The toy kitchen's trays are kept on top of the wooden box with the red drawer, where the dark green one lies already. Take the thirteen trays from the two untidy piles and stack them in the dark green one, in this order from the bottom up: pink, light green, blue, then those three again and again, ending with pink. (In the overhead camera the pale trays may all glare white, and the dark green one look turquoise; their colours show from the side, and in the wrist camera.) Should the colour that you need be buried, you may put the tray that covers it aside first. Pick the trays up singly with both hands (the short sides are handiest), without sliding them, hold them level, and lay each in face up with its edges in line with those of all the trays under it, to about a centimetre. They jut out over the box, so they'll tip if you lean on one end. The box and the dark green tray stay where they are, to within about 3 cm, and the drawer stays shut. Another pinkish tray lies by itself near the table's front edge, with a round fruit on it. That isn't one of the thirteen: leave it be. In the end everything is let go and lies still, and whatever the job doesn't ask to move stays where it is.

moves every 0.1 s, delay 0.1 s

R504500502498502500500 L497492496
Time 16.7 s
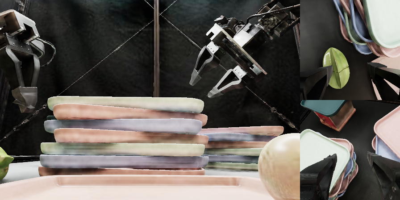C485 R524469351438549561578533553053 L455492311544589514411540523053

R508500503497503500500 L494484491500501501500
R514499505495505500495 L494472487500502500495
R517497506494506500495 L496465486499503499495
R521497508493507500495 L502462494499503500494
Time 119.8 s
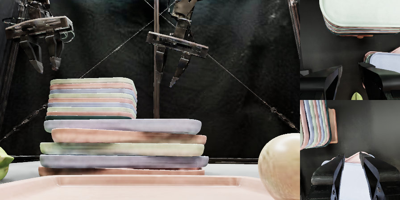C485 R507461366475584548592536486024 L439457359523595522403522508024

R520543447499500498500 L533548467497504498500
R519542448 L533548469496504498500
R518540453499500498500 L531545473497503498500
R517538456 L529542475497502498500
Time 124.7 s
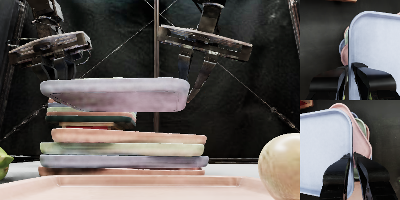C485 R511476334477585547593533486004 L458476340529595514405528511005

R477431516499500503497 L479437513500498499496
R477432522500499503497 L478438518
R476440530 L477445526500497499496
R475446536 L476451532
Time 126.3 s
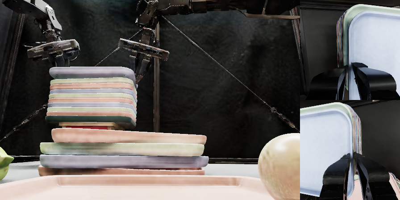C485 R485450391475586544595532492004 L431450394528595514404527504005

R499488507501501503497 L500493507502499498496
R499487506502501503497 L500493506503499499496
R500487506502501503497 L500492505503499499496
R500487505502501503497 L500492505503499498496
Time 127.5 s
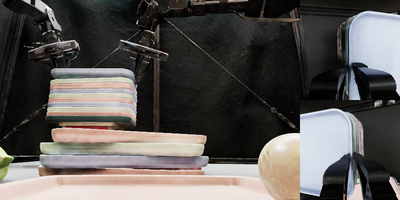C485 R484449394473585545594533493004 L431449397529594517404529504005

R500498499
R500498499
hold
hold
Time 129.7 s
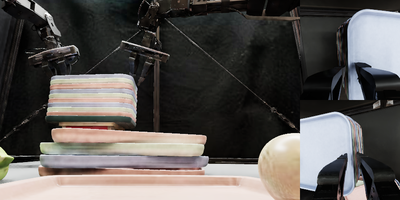C485 R485449395473584547593535490015 L431453398531594517405530507015

R501492498499500499508 L497490501500499500508
R503483498500500499505 L496483501
R507480495500498500500 L494475495
R510483491500497500500 L493472488501497499500
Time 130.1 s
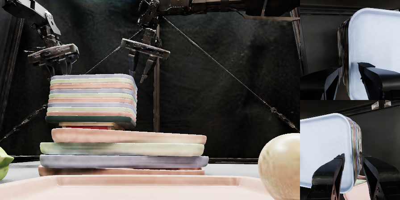C485 R486447395475585547594533490024 L430451397530594515405529506024

R516487486500495501500 L495473478501495499500
R520492482500494502500 L497476471501494500500
R521500478500493502500 L502483462501494500500
R521506474500492501500 L506492456500495500500
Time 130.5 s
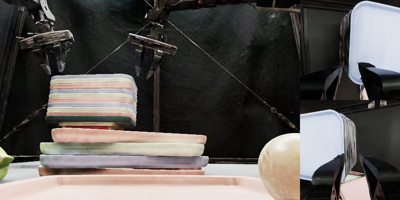C485 R492445392472585545594533495024 L428443389529594518405530499024

R520514471500491500500 L510503452499495500500
R520519468500491500500 L512510451499494501500
R519524466499491500500 L517520451499494501500
R518527464499490501500 L520526452500494501500
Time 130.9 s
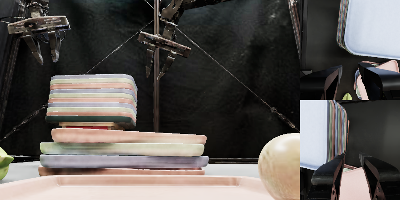C485 R500450383468585543594533504024 L431444372528594519405530489024

R518532464499490501500 L524533454500494501500
R517533464499491501500 L526538456500494501500
R516536463499491500500 L527542458500495502500
R516538464500491500500 L528545459500494502500
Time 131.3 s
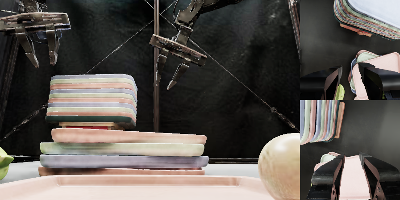C485 R506461371463585538593534514024 L439455355526595519407530478024

R515540464500491500500 L529546461500494502500
R514540465500491499500 L529548462500495502500
R513538467499491499500 L528547466500495502500
R513537469499492499500 L526545467500496501500
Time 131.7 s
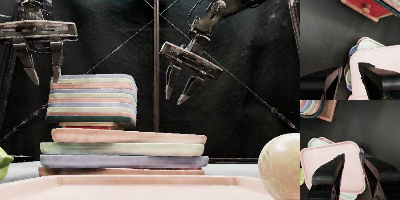C485 R511473359459585534591535524024 L450471341524595520410529468024

R512535472499493500500 L524541471501496501500
R511533473500493499500 L522538473501496501500
R509527478500494499500 L517531479501497501500
R508524481500495499500 L515525482500498501500
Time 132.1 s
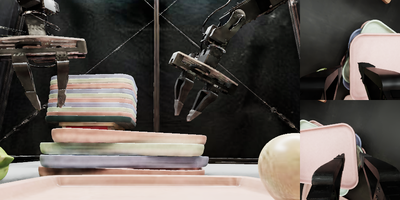C485 R515484350456584530588535531024 L458485331521596520412528461024

R506518488500497499500 L510514490
R504512494 L507504495
R503509497 L504499498
R503509497 L503498499
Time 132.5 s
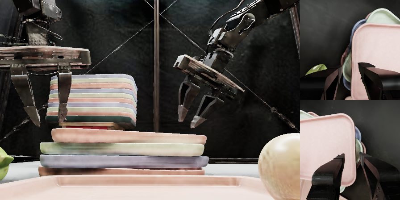C485 R516487347454584529587536534024 L461490328519596520412526460024

R503508497 L503498498
R503508497 L503498499
R502507498 L502498499
R501504499
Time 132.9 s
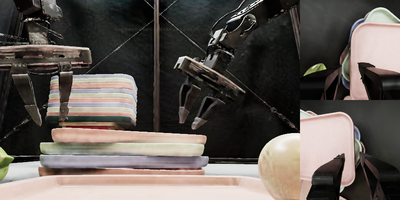C485 R516488347454584529587536534024 L461490328520596521412527460024

R501502499
R501502499
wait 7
R499505500 L502505500
R498511499 L503511501
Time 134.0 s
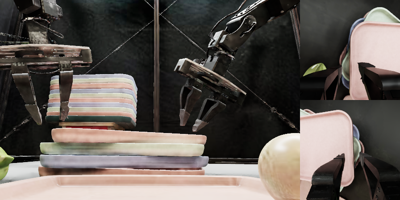C485 R517489346455585529587535534024 L461490328520596521412527460024

R497515498 L503515501
R497515498 L501516502
R497513498 L499516502
R498512498 L498515503
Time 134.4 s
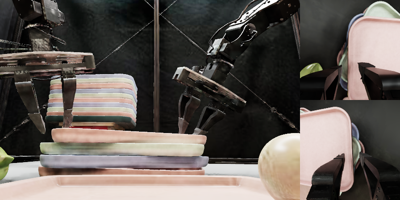C485 R516494346455585529588535533024 L464494327521595521413528461024

R498508499500499500494 L497512504501499501494
R498505499500499500494 L496510504501499502494
R500504500500499500489 L496507504500499502489
R500503500500499499492 L495505503500500501492
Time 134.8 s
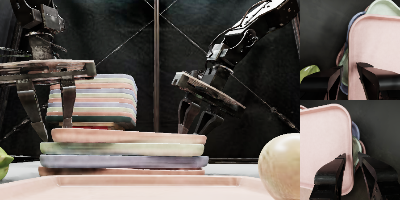C485 R515496346455585528587535534018 L464497327521595521413528461017

R501503500500500499495 L496504503500499501495
R501502501 L496503504
R501502501 L495504504
R501502501 L496503503
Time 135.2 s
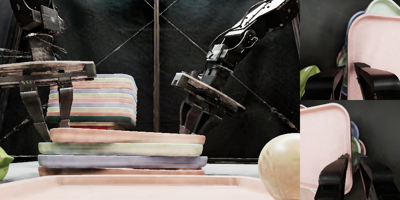C485 R515497345455585528587535534012 L464497327521595521413528460012

R501502501500500499489 L497502502500500501489
R500501501500500500489 L497502502500500501489
L497502501
L498502501
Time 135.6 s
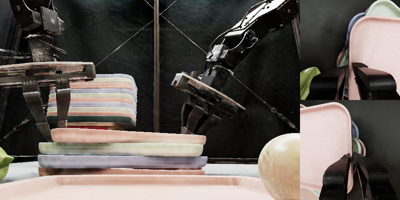C485 R515497345455585528587535534005 L464497328521595521413528460005

L498502501
R500493501 L499495501
R500486501 L498490501
R499472499500502500497 L496476502500501501496
R497459499501503500497 L494465503
R495446499501504501497 L491453504500502500496
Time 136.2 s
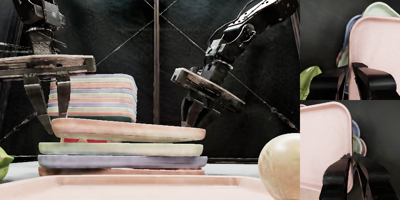C485 R515493345456585528588534533005 L463492328521595521412528463005

R493439499501505501497 L490446506500503500496
R492432499500506501497 L488439509499504500496
R491429500500507501497 L486436511499505501496
R489427505500507502497 L485435515499505500496
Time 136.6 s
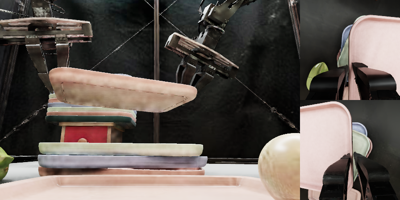C485 R512475344459586531590533528004 L460474331522595520409528468005

R488427507501507502497 L484435518499506500496
R487431513501508502497 L483438525499506500496
R485435517501508502497 L481442530499506500496
R482444525501508502497 L478452538499506500496
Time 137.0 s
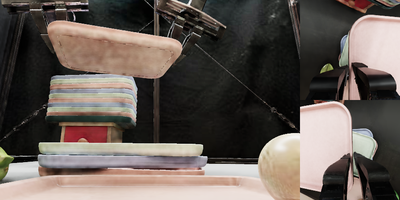C485 R508453346462586535592534519004 L454453338524596517406527478005

R481452532501508502497 L478459545499506499496
R479464540501508502497 L477471554499506499496
R478471545501508502497 L476479559499506499496
R477481551501508501497 L476488563500505499496
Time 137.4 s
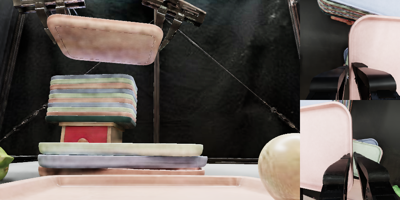C485 R500441356465586538594534509004 L446441354525596514404527488005

R477486552501508502497 L477494564500505499496
R479493553501508502497 L479500564500505498496
R480497553501507502497 L481504565500504498496
R482499552502506502497 L482507562501504498496
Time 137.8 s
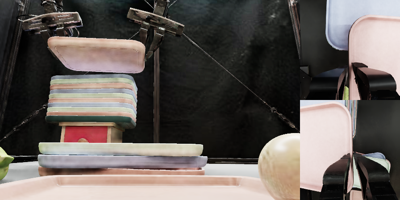C485 R491441373470586541594533500004 L437441375526596511404527497005

R483500550502506502497 L484509559501503498496
R487500543502505502497 L488508550501503498496
R490499536502505502497 L491507543501502498496
R496494523502503503497 L496501527502501498496
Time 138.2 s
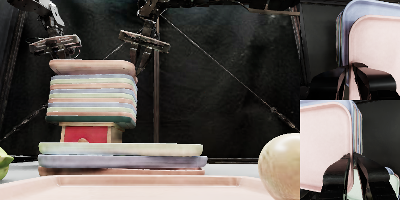C485 R485447388473586543594532494004 L431446394527596508404527502005

R500489513502502503497 L500496514502500498496
R502485509502501503497 L502492508503499498496
R502484507502501503497 L501491507503499498496
R502485507502501503497 L502492506503499498496
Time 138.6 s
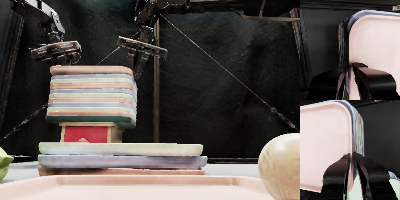C485 R484448391474586543594532493004 L430448397527596507404527503005

R503485506502501503497 L502492506503499498496
R502486504 L502493505503499498496
R502488503 L502495504
R502489502 L501496502
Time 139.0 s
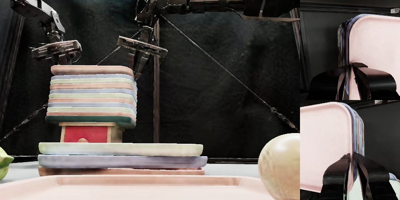C485 R484447392473586544594533493004 L430447398528596509404528503005

R501491500 L501498500
R501492499
R500494499
R500496500
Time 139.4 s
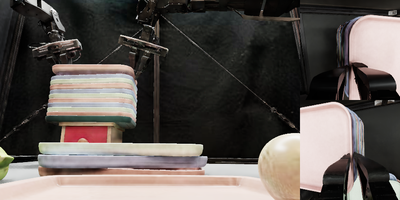C485 R484446392473585545594534493004 L431446399529595510404529503005

R500497500
R500497500
R500498499
R500498500
R500498500
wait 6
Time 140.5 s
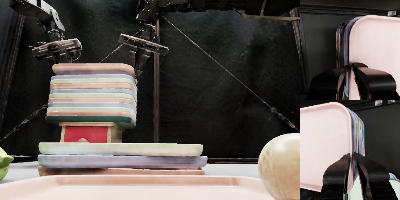C485 R484445392472585545594534493005 L431445399529595510404529503005

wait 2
R500503501 L499506500
R499507501 L500510501
R500510501 L500512501
R500511501501500499497 L500513501500500499496
R500508501 L500509500
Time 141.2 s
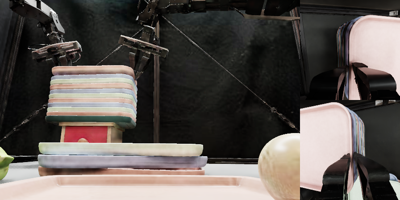C485 R484447393472585545594535493005 L431448399529595511404529503005

R500505500 L500505499
R499502500500500499514 L499502500500501499514
R500501500500500499510 L500502500499501499509
R500504500500499498506 L500500500500500499506
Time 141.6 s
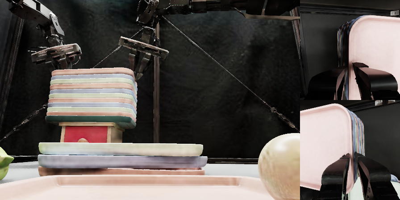C485 R484447393472584546593536492011 L431450399529595511404529503010

R499509499500499497500
R499510499500499497500
R499509499
R499506498499499498507 L500497500500501499508
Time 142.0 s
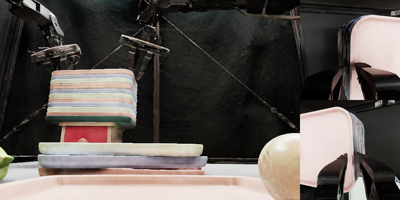C485 R485446393472584546593536492014 L430450399529595510404529502014

R500504498499499498507 L500496500500500500508
R501493498499499499509 L498489500500500500508
R502485499500499499505 L497482501501500500505
R507485495 L495476494
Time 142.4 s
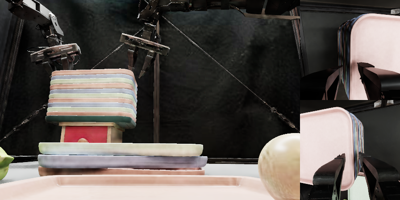C485 R485443393472584546593535492023 L430449399530595509404529503023

R512488491 L493474485
R518495485499500500500 L494475474
R522498478 L495477467
R523507471 L500485459502501500500
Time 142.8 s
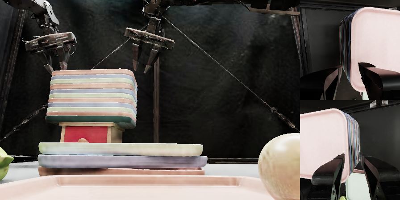C485 R490440391473585546594534492024 L427441393530595511405530502024

R523515468499499501500 L503494452
R522522464 L508504449
R522528462 L511511448501502501500
R522534459499499500500 L516522450
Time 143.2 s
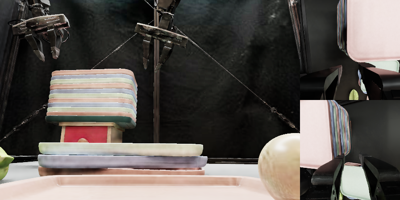C485 R498444380472585545593536491024 L428439377530595512405530502024

R520538457 L520528452501503501500
R520542456 L523536455501503502500
R520544455499499499500 L526542457502503502500
R519548454 L527547461502503502500
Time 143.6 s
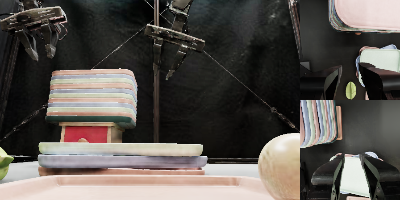C485 R505456366471585544592537490024 L435448360530594513405530502024

R519549456 L528550464502503502500
R518550456499499499500 L529553470502502502500
R517549457 L530555472502503502500
R517548459 L529555478502503502500
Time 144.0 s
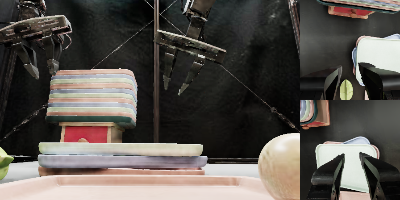C485 R510470351470585543592539489024 L445465347530594514405530503024

R516547461 L528554481502503502500
R515546465500499497500 L525551487503502502500
R515546469500499496500 L523548491502502502500
R514541475500499496500 L518541495502503502500
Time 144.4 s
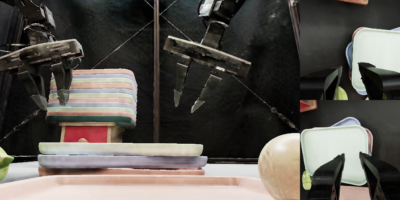C485 R513482338468585543591541488024 L455483342530594515404529504024

R513536480501499496500 L514535498502502502500
R511526489501499496500 L508522498
R509519495501499496500 L503510498
R508514499501500496500 L500504498
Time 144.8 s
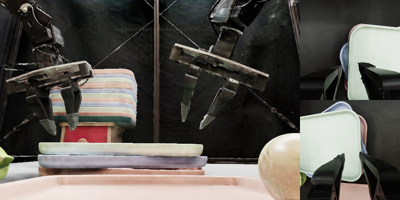C485 R514489331467585542591541488024 L460493341529594516404529504024

R508514500501500496500 L499503498
R508513500501500496500 L499503498
R508513500501500496500 L499503498
R506510500501500497500 L499502498
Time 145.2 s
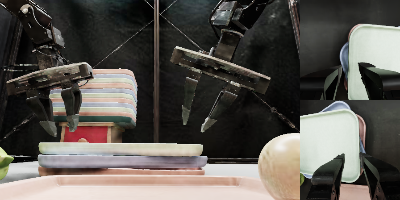C485 R515491331468585542591540488024 L460493341529594516404528505024

R504505500 L499501499
R503503500
R501501500
hold
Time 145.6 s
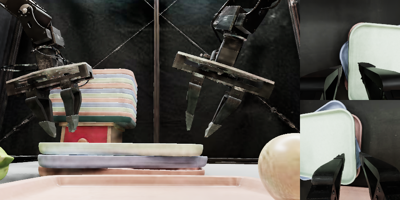C485 R516493331470585543592538489024 L460493341528595516404528506024

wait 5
R498506499 L501506500
R498511499 L503511500
R497515499 L504514499
R497516500 L504515499
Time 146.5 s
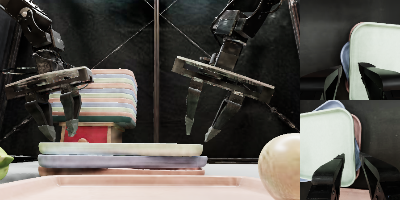C485 R516495331470585543592538489024 L460496341528595516404527505024

R498515500 L503513499
R499513501 L503511499
R500509502500500500494 L502508499500501500494
R500507502500500500494 L502506499500501500494
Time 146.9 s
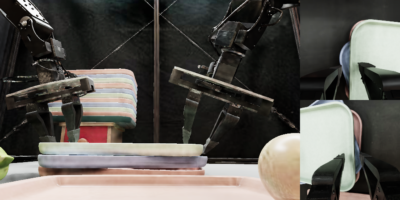C485 R515499331470585543592538489023 L461500341528595516404527506023

R501505502500500500489 L501504499500500500488
R501504502500500500492 L500503499500500500491
R502503502499501499495 L499502500500500500495
R502503502 L499502499
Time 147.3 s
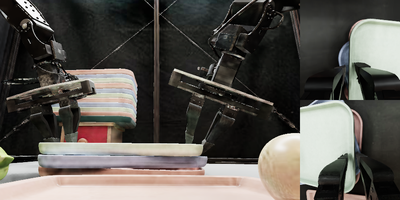C485 R514500331469585543592539490012 L462501341528595517404527506012

R502503502 L499502499
R502503502
R501502502500501500489 L499502499500500500489
R501502502500501500489 L499502499500500500489
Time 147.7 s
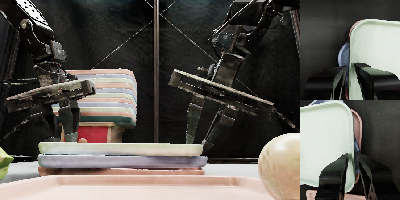C485 R515500331470585543592538490009 L462501341528594517404528506009

R500501502 L499502499500501500494
R500500502 L499502499499501500495
L499502499499500500495
hold
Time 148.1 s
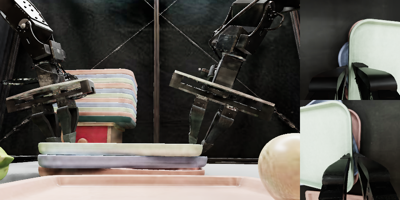C485 R515501331470585543592538489005 L462501341529594517404528506006

R500493502 L500496500
R500486502 L500489500
R496474502 L497478499
R494463502 L495467500
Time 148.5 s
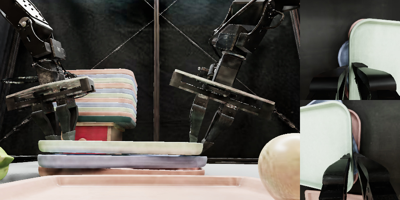C485 R515499331470585543592537490005 L462499340529594516404528506005

R490452502 L491457501
R489445503 L489451501
R486439504 L487444502
R485435506499501501497 L485440503
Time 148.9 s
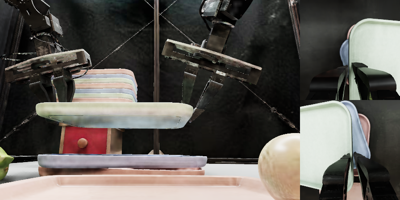C485 R512485331470585543592537490005 L458485340529595516404528507005

R483432508 L484437505
R482430511 L483436508500499500496
R482431515 L483437512
R481431518500500503497 L483437516
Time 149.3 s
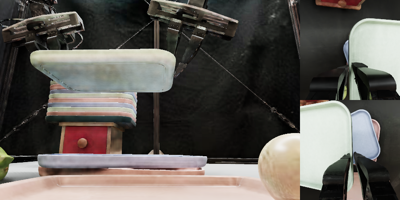C485 R506465332471586543593536491005 L452464341528595516404527506005

R480435524500500503497 L481442521500498500496
R479440528500501503497 L480447525
R480448535 L481455531
R480454540 L481461537
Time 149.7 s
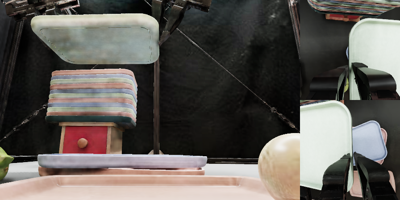C485 R499446339471586542593536492005 L445445348528595516404527506005

R481464548500500503497 L482471545
R481472554 L482479550500498499496
R483481560 L483488555
R484487561 L484494558
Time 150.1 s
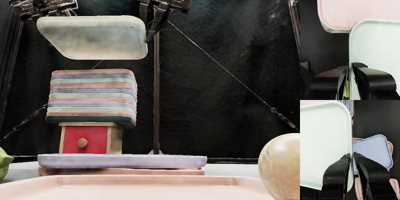C485 R492437355471586542593536493005 L439437363528595516404527506005

R485492563 L486500560
R487495564501501503497 L487504560500498498496
R488499560501501503497 L489507557
R490501557501501503497 L490509553
